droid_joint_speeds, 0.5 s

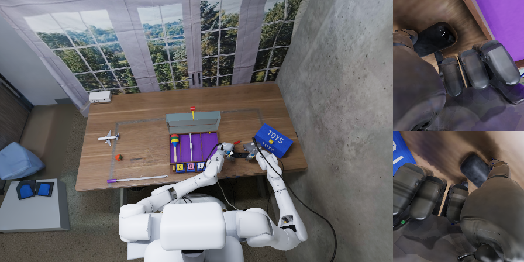R joints -72 -44 6 -110 -54 8 41, 489 -344 18, -2 -11 -99, -100 4 2, 50, tips -50 -138 243, -46 -198 243, -15 -141 140, 8 -146 132, 23 -149 128. L joints 29 -7 70 -75 50 44 -15, 491 -250 12, 0 -24 -97, 100 0 0, 36, tips -63 138 232, -64 184 233, -27 144 136, -6 144 133, 13 147 129. Camera -112 -8 1353, 51 0 -86, 0 -100 0

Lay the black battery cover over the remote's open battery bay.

[-0.04, -0.06, 0.05, 0.10, -0.05, 0.07, -0.11, 0.44, 0.000, 0.000, 0.000, 0.000, 0.000, 0.000, 0.000, 0.000, 0.000, 0.000, 0.000, 0.000, 0.000, 0.000, 0.000, 0.00, 0.00, 0.00, 0.00, 0.00, 0.00, 0.00, 1.00, 0.000, 0.000, 0.000, 0.000, 0.000, 0.000, 0.000, 0.000, 0.000, 0.000, 0.000, 0.000, 0.000, 0.000, 0.000]
